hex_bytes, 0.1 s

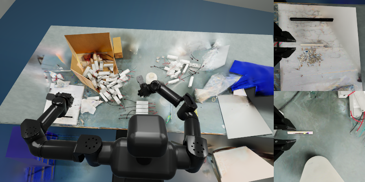R 58 1167 425, -6 98 20, 94 -1 35, 22. L -542 1134 317, -21 98 1, 11 1 99, 14. Camera 1213, 1 93 36, 100 -1 0

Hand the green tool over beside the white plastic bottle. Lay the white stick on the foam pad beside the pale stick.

7B181C7D280A80C825C9774A8137C57F27FC842E02
